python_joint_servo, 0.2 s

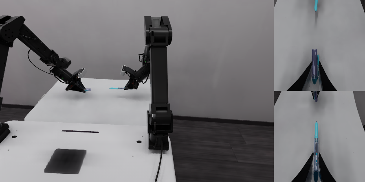R joints 6 127 78 -35 -44 -83, 386 -141 65, -2 70 -71, 100 2 -1, 10. L joints -11 125 70 -21 42 71, 374 103 47, 1 -69 -72, -100 -4 3, 15. Camera -365 -250 572, 82 5 -57, 6 -100 0
right.servo_j([0.109, 2.212, 1.353, -0.611, -0.763, -1.454])
right.gripper.move(0.010)
left.servo_j([-0.199, 2.186, 1.230, -0.367, 0.728, 1.240])
left.gripper.move(0.015)

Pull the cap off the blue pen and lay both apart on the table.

right.servo_j([0.048, 2.248, 1.375, -0.687, -0.769, -1.565])
right.gripper.move(0.000)
left.servo_j([-0.129, 2.192, 1.237, -0.441, 0.763, 1.355])
left.gripper.move(0.000)
